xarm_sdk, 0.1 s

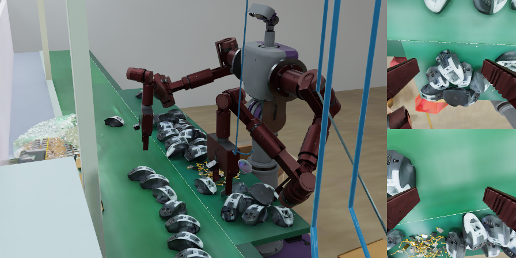R 518 -118 102, 9 -2 -100, -20 -98 0, 92. L 382 408 130, -1 -1 -100, 3 -100 1, 92. Camera 947 1676 836, -32 -88 -34, -94 34 0
right.set_servo_cartesian([518.4, -118.1, 101.7, 179.8, -5.3, -11.7])
right.set_gripper_position(850)
left.set_servo_cartesian([381.7, 408.3, 130.2, 179.6, 0.4, 1.7])
left.set_gripper_position(850)

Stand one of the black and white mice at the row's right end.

right.set_servo_cartesian([543.4, -62.8, 99.3, 179.8, -6.7, -14.2])
left.set_servo_cartesian([382.6, 408.2, 132.8, 179.6, 0.5, 1.8])
